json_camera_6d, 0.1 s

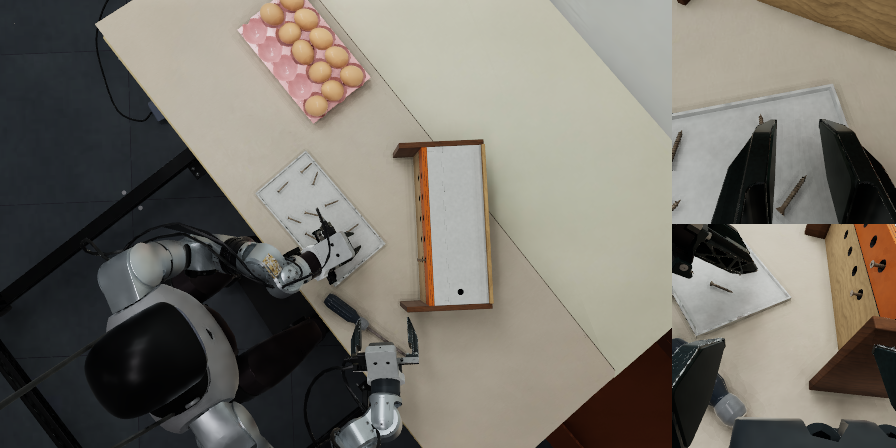R 85 178 1103, 2 -85 53, 99 -8 -15, 82. L 31 34 1172, 71 -35 61, 48 88 -4, 24. Camera 1221, 0 -4 -100
{"right": {"position": [0.085, 0.178, 1.103], "rotation": [-0.169, -0.521, -0.837, 0.985, -0.075, -0.152], "gripper": 0.082}, "left": {"position": [0.031, 0.034, 1.172], "rotation": [0.524, -0.324, -0.788, 0.476, 0.878, -0.044], "gripper": 0.024}}

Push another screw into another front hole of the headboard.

{"right": {"position": [0.085, 0.178, 1.103], "rotation": [-0.169, -0.521, -0.837, 0.985, -0.075, -0.152], "gripper": 0.082}, "left": {"position": [0.021, 0.033, 1.176], "rotation": [0.514, -0.344, -0.786, 0.518, 0.855, -0.035], "gripper": 0.024}}
